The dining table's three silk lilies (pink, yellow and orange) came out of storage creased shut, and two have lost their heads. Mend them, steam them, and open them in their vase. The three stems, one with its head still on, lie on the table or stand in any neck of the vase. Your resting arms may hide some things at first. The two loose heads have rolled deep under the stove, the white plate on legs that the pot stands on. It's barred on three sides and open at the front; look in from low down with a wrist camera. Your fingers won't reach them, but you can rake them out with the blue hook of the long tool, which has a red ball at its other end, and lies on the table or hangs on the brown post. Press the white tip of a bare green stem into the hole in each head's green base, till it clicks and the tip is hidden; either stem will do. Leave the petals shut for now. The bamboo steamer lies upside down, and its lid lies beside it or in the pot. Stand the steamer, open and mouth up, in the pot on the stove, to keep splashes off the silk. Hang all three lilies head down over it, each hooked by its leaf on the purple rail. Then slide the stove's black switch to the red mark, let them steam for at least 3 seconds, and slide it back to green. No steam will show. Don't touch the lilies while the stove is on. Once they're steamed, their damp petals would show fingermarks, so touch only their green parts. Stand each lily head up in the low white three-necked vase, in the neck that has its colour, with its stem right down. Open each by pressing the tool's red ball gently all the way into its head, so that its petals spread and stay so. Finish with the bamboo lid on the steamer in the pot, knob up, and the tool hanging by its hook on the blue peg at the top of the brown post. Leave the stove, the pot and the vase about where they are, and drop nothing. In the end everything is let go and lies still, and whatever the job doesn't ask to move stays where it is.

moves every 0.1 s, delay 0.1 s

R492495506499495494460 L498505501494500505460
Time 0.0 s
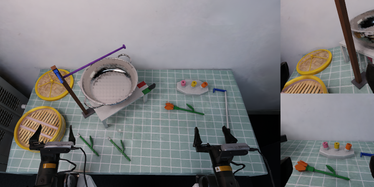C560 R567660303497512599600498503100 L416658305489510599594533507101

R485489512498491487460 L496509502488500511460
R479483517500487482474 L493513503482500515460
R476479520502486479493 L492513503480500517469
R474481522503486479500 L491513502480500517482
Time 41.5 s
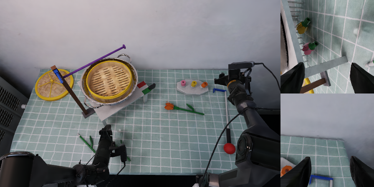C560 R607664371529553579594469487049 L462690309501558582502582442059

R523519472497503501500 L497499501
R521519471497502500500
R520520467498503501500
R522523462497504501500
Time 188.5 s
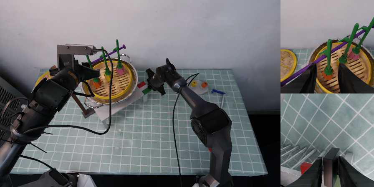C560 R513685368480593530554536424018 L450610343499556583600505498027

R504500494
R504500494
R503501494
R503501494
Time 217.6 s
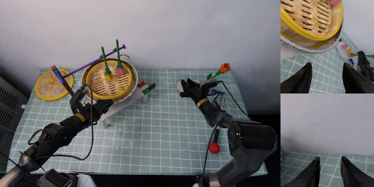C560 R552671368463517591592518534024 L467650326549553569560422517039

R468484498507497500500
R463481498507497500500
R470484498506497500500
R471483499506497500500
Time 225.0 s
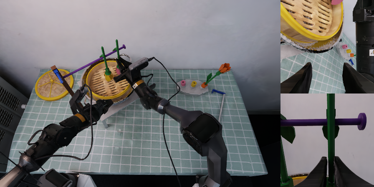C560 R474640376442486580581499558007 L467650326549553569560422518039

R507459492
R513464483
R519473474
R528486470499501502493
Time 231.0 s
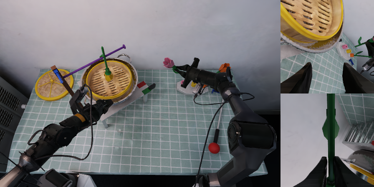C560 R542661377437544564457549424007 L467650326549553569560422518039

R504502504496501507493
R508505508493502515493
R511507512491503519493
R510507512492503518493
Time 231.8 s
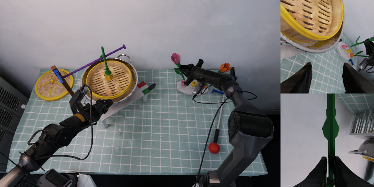C560 R547663381430535563443526422007 L467650326549553569560422518039

R506502507497501509493
R505502506497501508493
R504501505498501507493
R502500503499501504493
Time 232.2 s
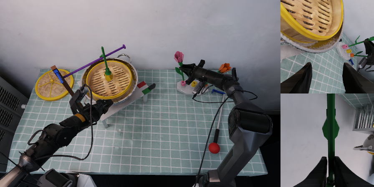C560 R549664383428530563439517422007 L467650326549553569560422518039

hold
hold
hold
hold
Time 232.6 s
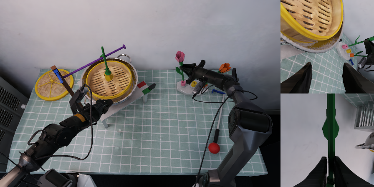C560 R549664383428529563438516423007 L467650326549553569560422518039

R500503501
R501506501501500502493
R501506500
R502507499
R502509498
R502509498500499500493
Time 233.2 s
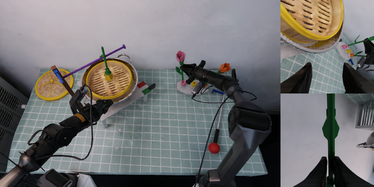C560 R550665384428526564437515423007 L467650326549553569560422518039

R501507498
R500505497
R499504498
R499503498
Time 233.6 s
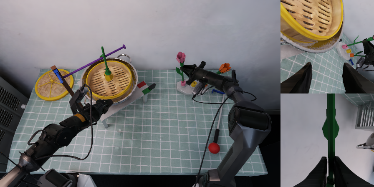C560 R550666384427526564438514423007 L467650326549553569560422518039

R499503498
R499503498
R499503498
hold
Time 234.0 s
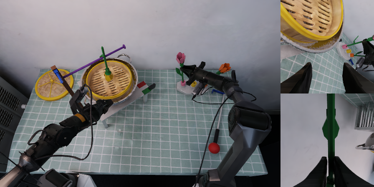C560 R550667383427526563438515423007 L467650326549553569560422518039

hold
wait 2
R500501501
R501502501
R501503501499500501493
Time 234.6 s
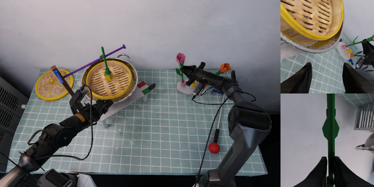C560 R550668383427526563438515423007 L467650326549553569560422518039

R501503502
R502502502
R501501501
R502503502
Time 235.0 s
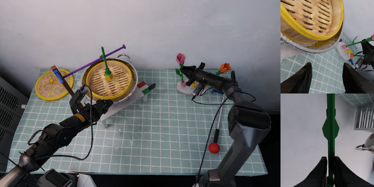C560 R550668383427526563438514423007 L467650326549553569560422518039

R503505502499501500493
R503507503
R503509503498501500493
R503509503
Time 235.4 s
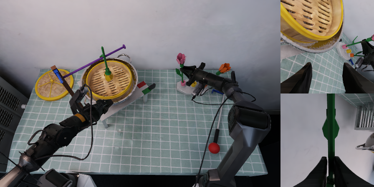C560 R551668384427525564437513423007 L467650326549553569560422518039

R502509502
R501508501
R500506501
R499506501
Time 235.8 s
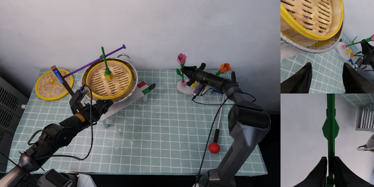C560 R552669384427526564437513423007 L467650326549553569560422518039

R499505501
R499505501
R500505501
R500504501
hold
R499496500
R500496499
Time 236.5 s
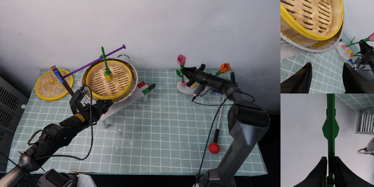C560 R552672384428527564437512423007 L467650326549553569560422518039

R500496500
R500496500
R499496500
R500496500
R500496500
R500497500
R500498500
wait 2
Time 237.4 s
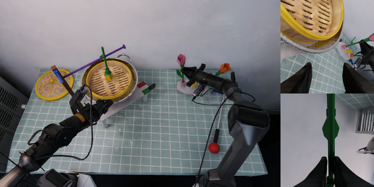C560 R552671384428527564437512423007 L467650326549553569560422518039

hold
R501507499498500500507
R503514498496501501500
R503514498496501501500
R503519497497500500500
R504523497
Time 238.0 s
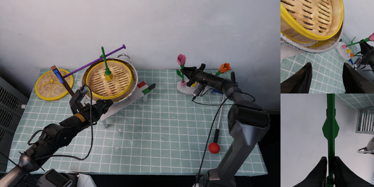C560 R552671384428527564437512423007 L467650326549553569560422518039

R504523497
R504521496
R505519496
R505519496498500502500
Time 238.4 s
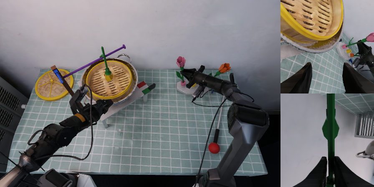C560 R552675384428528563438513423007 L467650326549553569560422518039

R505519496
R503514497501500501500
R502508497503499500500
R501506497
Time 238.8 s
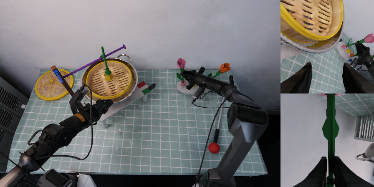C560 R553678384428528563438513423007 L467650326549553569560422518039

R501506498
R502505499
R502505499
R502506499
R502505499
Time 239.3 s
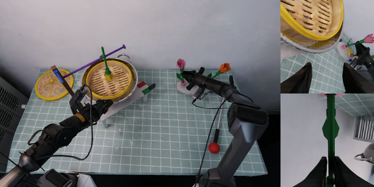C560 R553678383427527563439515423007 L467650326549553569560422518039

R502505499
R501504499
R500503499
hold
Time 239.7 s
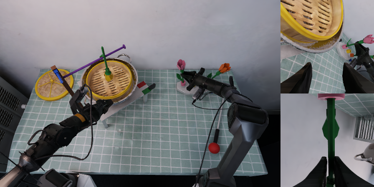C560 R553679383427526563438515423007 L467650326549553569560422518039

hold
hold
R500501500499500501518 L502494505504503506487
R500501500499500501518 L504489509507507513487
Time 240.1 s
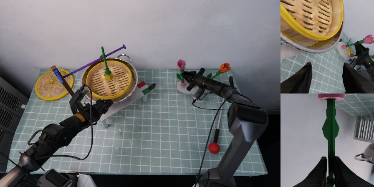C560 R553679383427526563438515423011 L466650326549553569560422518037

R500501500500500500510 L504484514510508518493
L504484516510509521500
R511496491 L502485518509507522500
R523493482 L500485519509506522500
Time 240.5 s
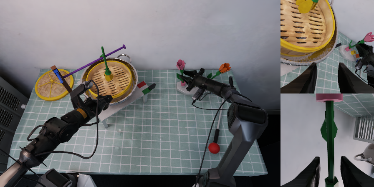C560 R554679383427526563438514423024 L467645330545553572575433503027

R523489472502500495500 L499483520510505522500
R516485466504498489500 L498481521510504522500
R502485463506497483500 L496478522511503522500
R495486463506496480500 L495476523511501522500
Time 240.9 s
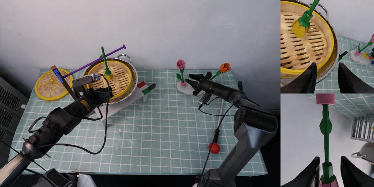C560 R559676374428529563439517423024 L466638337536553577588454490027

R493489465507497477500 L494474524512500522500
R493491466507497476500 L494472525513499521500
R492492466507497476500 L493469525514498520500
R491492466506497476500 L493466525514497520500
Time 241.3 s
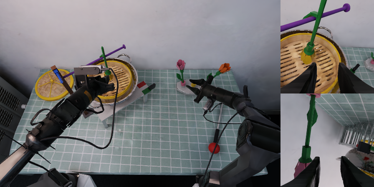C560 R557672361434540563447535422024 L465628344525547585596478483027

R495495478504498483500 L495477517509497513500
R497496481504499485500 L495479514508496511500
R497496482504499486500 L496480513507496510500
R498496482504499485500 L496479513508496510500
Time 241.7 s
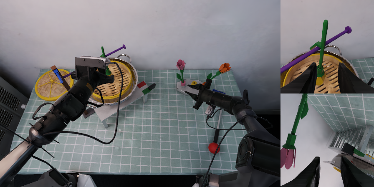C560 R554669352440549563457547423024 L463618351516538591599498484027

R498496487504499488500 L497483510506497508500
R499497488503500489500 L498491506503497505500
R500497489503500490500 L500497504
R500497490503500491500 L500501503
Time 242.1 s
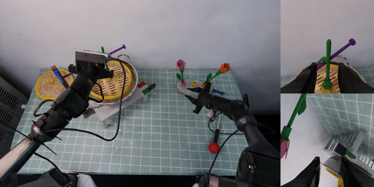C560 R553668347444553563464553423024 L462614353512533594599505486027

R500497492502500492500 L501502502
R500497493502500492500 L501501502
R501497494502501492500 L501501502
R501497494503501492500
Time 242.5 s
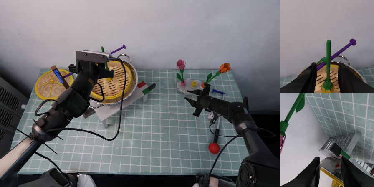C560 R552667344447556563469557424024 L462614353511533594599506486027

R502498495503501493500
R502498498502501495500
R503498501501501497500
R503499502501501497500
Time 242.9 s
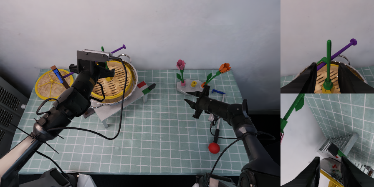C560 R551666342449558564471558424024 L462614353510534594599506487027

R503498502502501497500
R503498502502501497500
R502498502
R502499502
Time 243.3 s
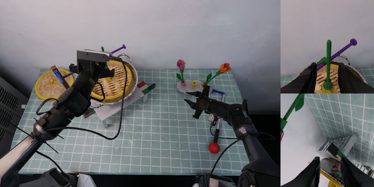C560 R551666342449558564472559424024 L462614353510534594599506487027

hold
hold
hold
hold
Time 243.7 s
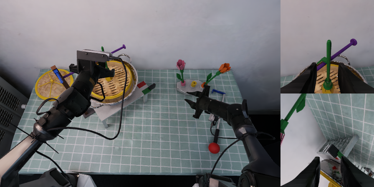C560 R552666342450558564472560425024 L462614353510534594599506487027

L501503508
L502506516500500499500
L502508521
L502506521
L502503518
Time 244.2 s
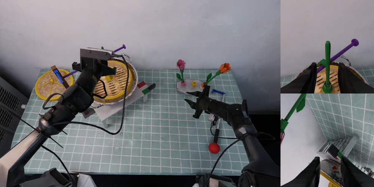C560 R552666342450558564472560425024 L463616358510535593599506488027

L502500512
L502500509
L501501508
L501501509
